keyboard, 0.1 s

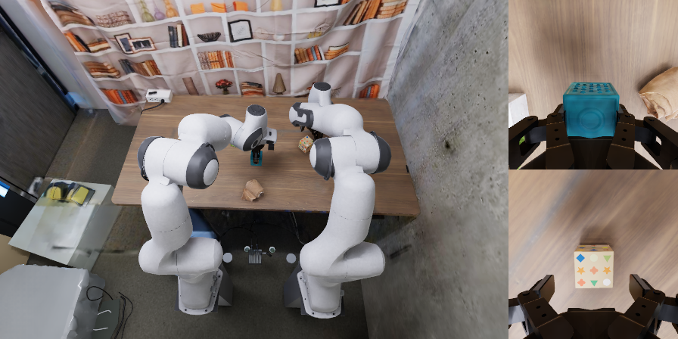R 273 1095 841, 0 100 0, 62 0 -78, 85. L 6 1085 704, 0 100 1, -6 1 -100, 45. Camera 1197, 0 86 50, 100 0 0

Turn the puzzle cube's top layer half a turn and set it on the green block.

L> f4 s1 x40
